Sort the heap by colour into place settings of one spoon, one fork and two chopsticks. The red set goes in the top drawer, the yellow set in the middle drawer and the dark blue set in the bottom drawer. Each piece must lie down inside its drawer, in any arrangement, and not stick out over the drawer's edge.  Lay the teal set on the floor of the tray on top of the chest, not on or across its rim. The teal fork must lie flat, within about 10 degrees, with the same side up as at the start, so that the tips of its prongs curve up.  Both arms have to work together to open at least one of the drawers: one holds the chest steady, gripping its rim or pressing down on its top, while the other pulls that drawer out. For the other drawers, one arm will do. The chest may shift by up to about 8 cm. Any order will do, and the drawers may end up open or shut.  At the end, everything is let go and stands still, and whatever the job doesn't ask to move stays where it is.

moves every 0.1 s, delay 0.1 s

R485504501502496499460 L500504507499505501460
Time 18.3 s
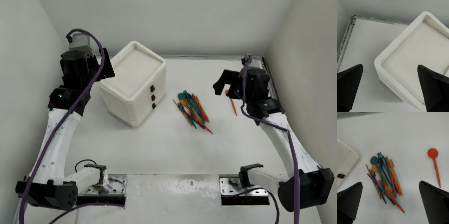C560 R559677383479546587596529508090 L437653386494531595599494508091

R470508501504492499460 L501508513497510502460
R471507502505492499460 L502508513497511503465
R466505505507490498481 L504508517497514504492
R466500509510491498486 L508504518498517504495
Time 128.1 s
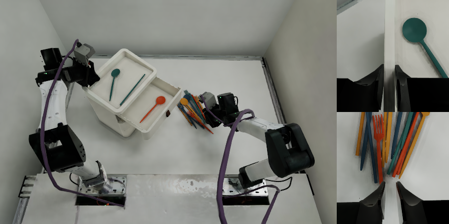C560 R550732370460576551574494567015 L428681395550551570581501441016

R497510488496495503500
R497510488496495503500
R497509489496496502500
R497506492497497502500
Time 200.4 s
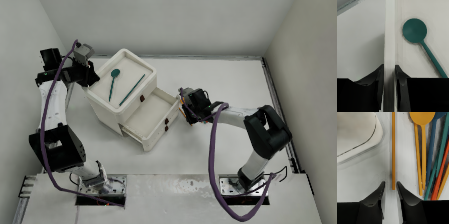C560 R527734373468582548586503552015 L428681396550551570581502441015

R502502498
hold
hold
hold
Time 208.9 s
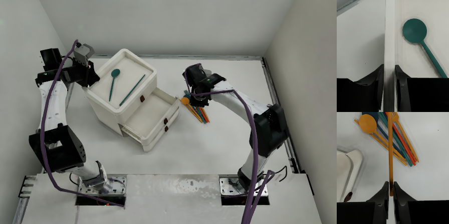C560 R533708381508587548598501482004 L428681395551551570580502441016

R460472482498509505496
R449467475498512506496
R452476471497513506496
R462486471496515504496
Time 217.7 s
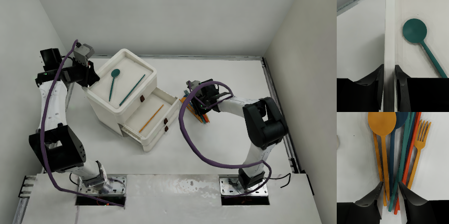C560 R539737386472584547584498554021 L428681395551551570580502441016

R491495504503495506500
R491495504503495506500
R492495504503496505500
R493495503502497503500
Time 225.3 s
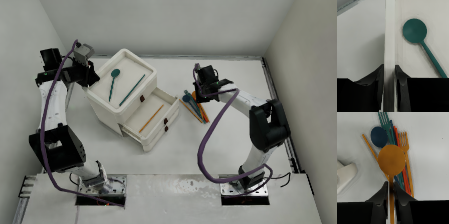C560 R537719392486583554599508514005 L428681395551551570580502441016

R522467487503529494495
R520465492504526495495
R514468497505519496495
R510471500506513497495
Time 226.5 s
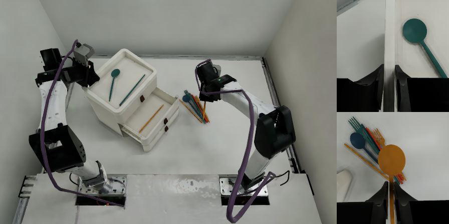C560 R544708390509581557598501482005 L428681395551551570580502441016

R500505498
R499505499
R499504499
R499504500
R499504500
R499504500
R499504500
R500504500
R500504500
R487496497500503501495
R474489494501505502495
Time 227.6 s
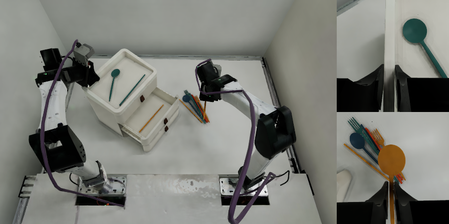C560 R544708389510581557598501482005 L428681395551551570580502441016

R474487494502506502495
R470481494503508503495
R474480493503511503495
R471478492503513503495
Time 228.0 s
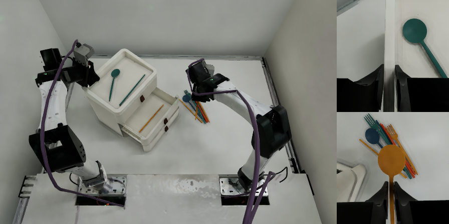C560 R534704387508581558598505480005 L428681395551551570580502441016

R478484493502511502495
R478488491502511503495
R478490491503513503495
R471488491504514504495
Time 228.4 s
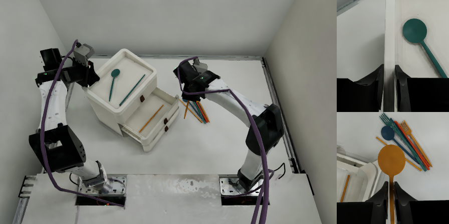C560 R523699385509580560596510473005 L428681395551551570580502441016

R475490492504511503495
R475492492504512504495
R477496493505513504495
R469495493506515506495
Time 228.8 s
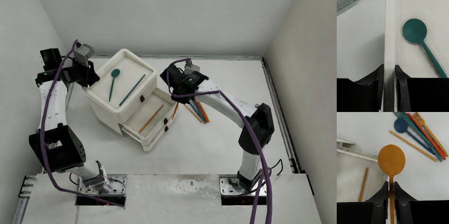C560 R512696382509578562593516466005 L428681395551551570580502441016

R475497494505511504495
R475497493505512505495
R476498494506513506495
R469497494508514507495
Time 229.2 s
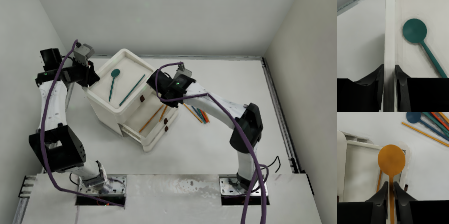C560 R501696379509576564588524459005 L428681395551551570580502441016

R475498495506511505495
R476506496505511503495
R479513499504512501495
R482513501504511500495
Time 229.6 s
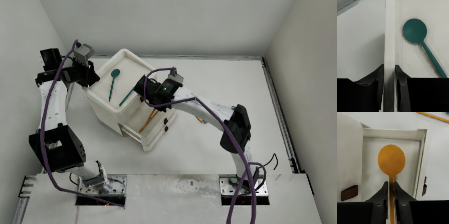C560 R490696376508574567583532454005 L428681395551551570580502441016

R488522501501508497495
R497524501499505494495
R503522505499504494495
R505517507500504494495
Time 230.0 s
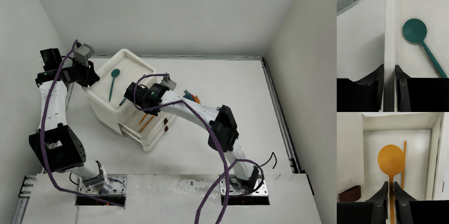C560 R484704376512575566580532449005 L428681395551551570580502441016

R506514506500503494495
R506510507500502495495
R506509506500502495495
R507508506500502495495
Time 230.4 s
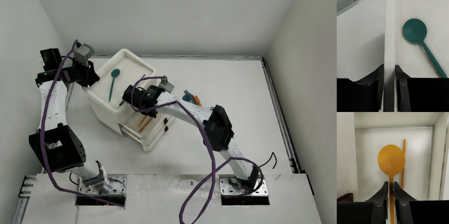C560 R483710377515575564580529447005 L428681395551551570580502441016

R507508506500502495495
R507509506500502495495
R508508506500502495495
R508506506500502495495
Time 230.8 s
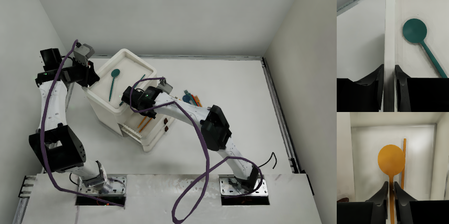C560 R482712377516576563581527447005 L428681395551551570580502441016

R509503505500502496514
R509500505500502496512
R510499504501502496510
R509499504501502496500
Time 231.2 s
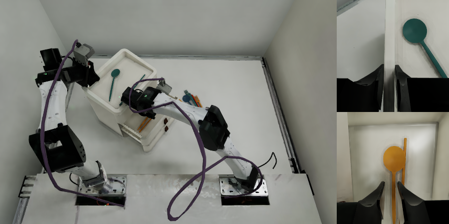C560 R482714377517576563581526447017 L428681395551551570580502441016

R510500504501502496500
R508500504501501497500
R506500503
R504500502
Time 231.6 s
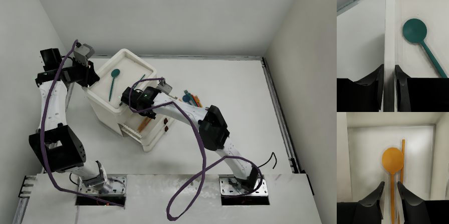C560 R483714377519575563581524447017 L428681395551551570580502441016

R503500501
R503501501
R502501500
R502501499
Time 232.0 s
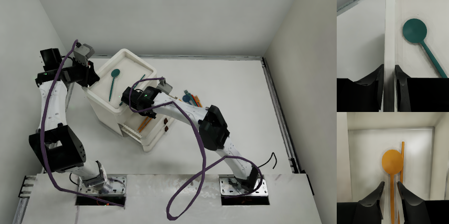C560 R483713378519575564581524447017 L428681395551551570580502441016

R501501499
hold
hold
R499498500
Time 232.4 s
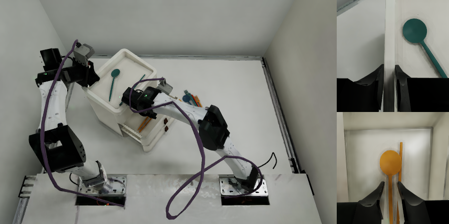C560 R484714378520575563581523446017 L428681395551551570580502441016

R499498500
R499498500
R498497500
R498496500
R498496501
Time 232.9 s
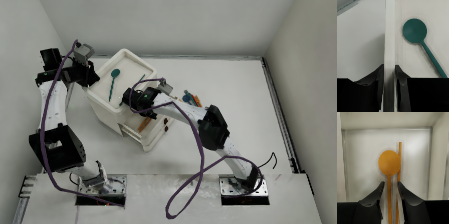C560 R484715378521575563581523446017 L428681395551551570580502441016

R498496501
R499480501502500504500
R500465501504500507500
R506449502505497509500
R512436503506493511500
R522448505504486506500
R527468507501480501500
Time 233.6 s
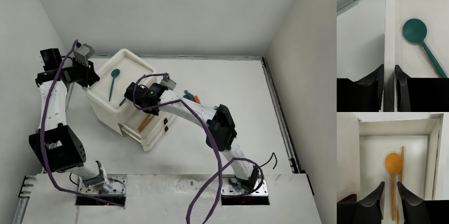C560 R487702378514573567581530450017 L428681395551551570580502441016

R526489508498475496500
R521502507496471493500
R517504507496469493494
R516500505497468494494
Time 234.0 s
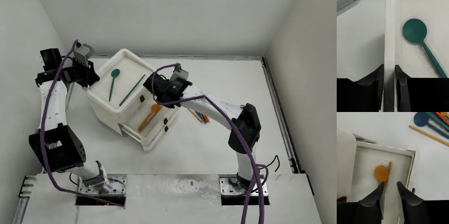C560 R500697380506573568590525465016 L428681395551551570580502441016

R516494505498467495500
R516491506498467496500
R516492506498466496500
R517495506497466496500
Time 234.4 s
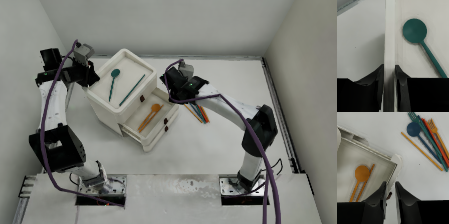C560 R510697382496575566598515488011 L428681395551551570580502441016

R517498504497466495500
R517497504497466495500
R516500503498465495500
R517502503498465495500
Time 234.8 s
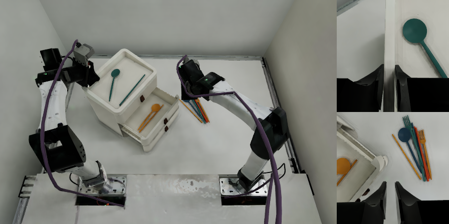C560 R520696384486579560599507513011 L428681395551551570580502441016

R515515502498467496500
R511526502498469498500
R505530501499473500500
R499534502500478502500
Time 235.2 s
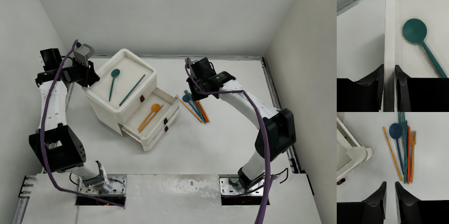C560 R531702384479583552593500537011 L428681395551551570580502441016

R494534504502481504500
R492536507503484505500
R489526507503487506500
R489527509503489506500
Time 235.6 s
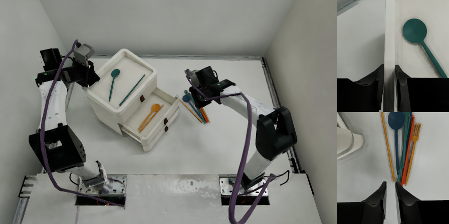C560 R535715382476585547587498550011 L428681395551551570580502441016

R488530510503490506500
R490536508501491505500
R491537506499492505500
R490529506499493505500
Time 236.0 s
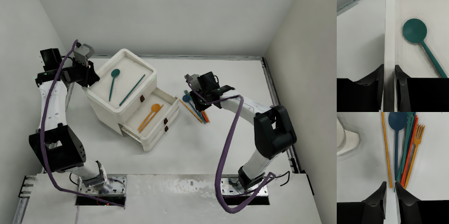C560 R537722383473584547584497555011 L428681395551551570580502441016

R489523506500493506500
R488519505501494506500
R489519504500494506500
R490519502499495505500
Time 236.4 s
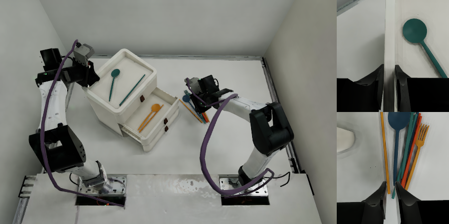C560 R537728383471584546582496557011 L428681395551551570580502441016

R490518502499495505500
R490518502498495505500
R490518501498495505500
R490518501498495505500
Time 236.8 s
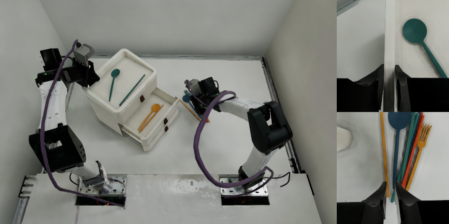C560 R538731384471584546581496558011 L428681395551551570580502441016

R490515500498496505500
R490512499498496505500
R489510500498496505500
R489509499498497505500
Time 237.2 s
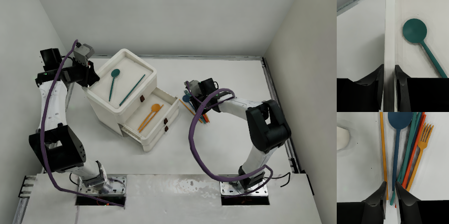C560 R538733384470583546580496559011 L428681395551551570580502441016

R490510499498497505500
R490510498497497505500
R491509498497497504500
R493505498498498503500
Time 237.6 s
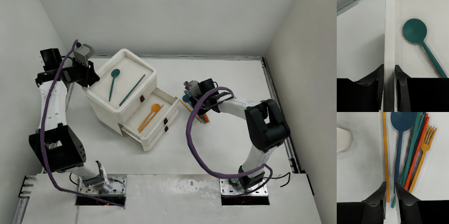C560 R537734384468583545580498561011 L428681395551551570580502441016

R496501500
R498498501
R499498501
hold
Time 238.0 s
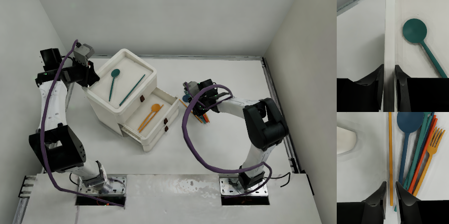C560 R535735384465583543579501562011 L428681395551551570580502441016

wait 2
R502503500499501499500
R502507500498500498500
R503511499497500498500
R504514497496500497500
R503514497496501497500
R503511498496500498500
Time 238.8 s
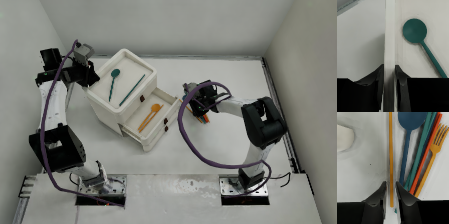C560 R536738383466585541579501562011 L428681395551551570580502441016

R503510498497500498500
R502509498497500498500
R502509498497500498500
R502509498497500498500
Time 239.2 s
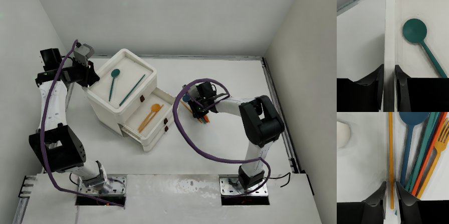C560 R536741383467586539579502562011 L428681395551551570580502441016

R501507498498500498500
R501504499
R501503499
R501503500
R501503499
R501503499
R501503499
R501503500
R502503500
R502503500
R501503499
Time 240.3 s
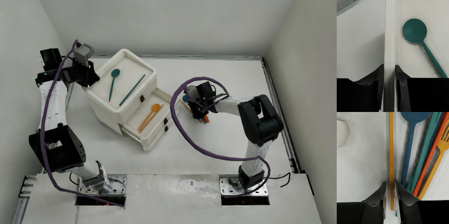C560 R536742382468587538579502562011 L428681395551551570580502441016

R501503498
R501503498
R502502498
R502502498498500499488
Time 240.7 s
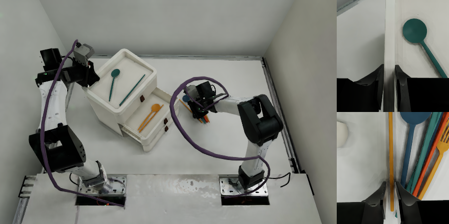C560 R536742383468587538579502562011 L428681395551551570580502441016

R502503497498500499488
R501502496498500500494
R501503495
R501503495
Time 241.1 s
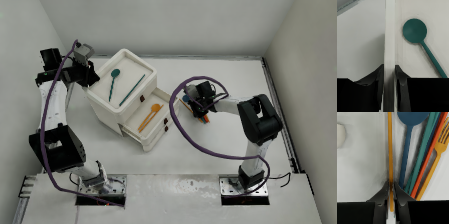C560 R536742383469587539579501561004 L428681395551551570580502441016

R501503495
R500495497499500500496
R500487498500500501496
R500474498
R500462499500501501496
R500452500501507501496
R500444506503512502496
R500441513507519503496
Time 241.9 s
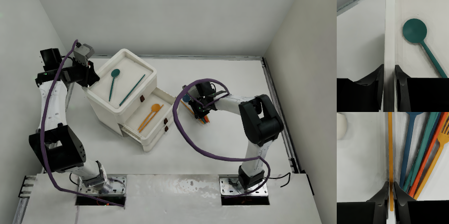C560 R538739380471590533580503560004 L428681395551551570580502441016

R501443518508525503496
R502448517508528502496
R503451516508529502496
R502451515508530502496
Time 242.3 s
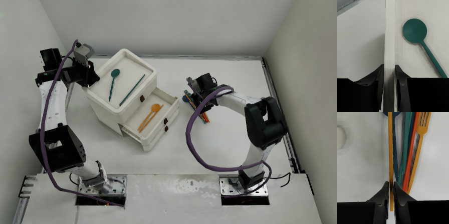C560 R539731383480590537590503543004 L428681395551551570580502441016

R502449515509530502496
R502447516510530502496
R503447516510530502496
R504449514509530501496
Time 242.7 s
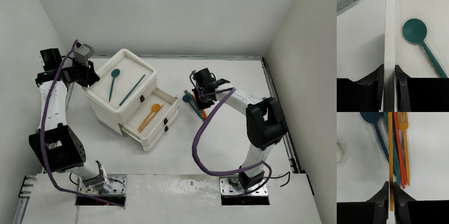C560 R540724386492591541598500519004 L428681395551551570580502441016

R505451513509531501496
R505456511508528501496
R505464509507524500496
R504474506506517500496
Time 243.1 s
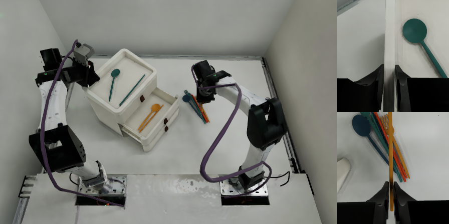C560 R540715389503590544600500494004 L428681395551551570580502441016

R502481506506511500496
R501484505506507500496
R499484507507504500496
R498483509507503500496
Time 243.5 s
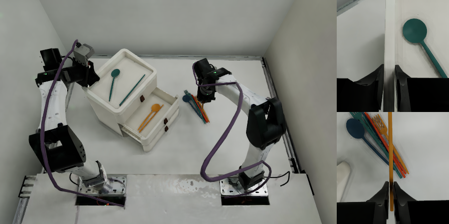C560 R542713389508590543599499484004 L428681395551551570580502441016

R497483510508503500496
R497484509507502501496
R498487507506502501496
R499490505504501501496
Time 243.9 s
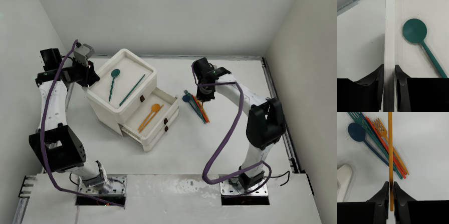C560 R541712390509589545598499482004 L428681395551551570580502441016

R499491504504500501496
R499492504503500502496
R499493502502499502496
R498494502
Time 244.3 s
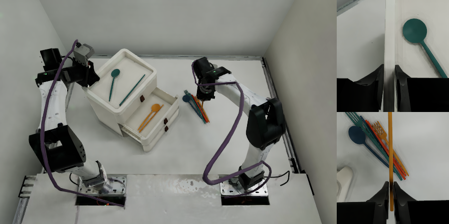C560 R541711391510588546598499481004 L428681395551551570580502441016

R499495501
R499497501
hold
hold
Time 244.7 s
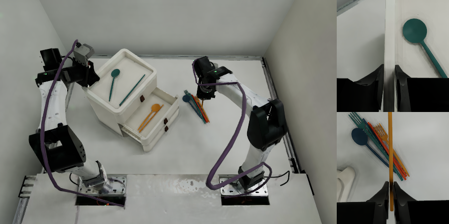C560 R541709391509587548598500481004 L428681395551551570580502441016

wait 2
R487494494499502502496
R475487488499505503496
R476488487499505503496
R472490480497507502496
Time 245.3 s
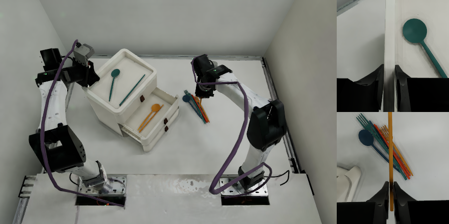C560 R537705391506586550598504481004 L428681395551551570580502441016

R475495476495510501496
R473492474494513501496
R481499480494511499496
R481507479493512499496
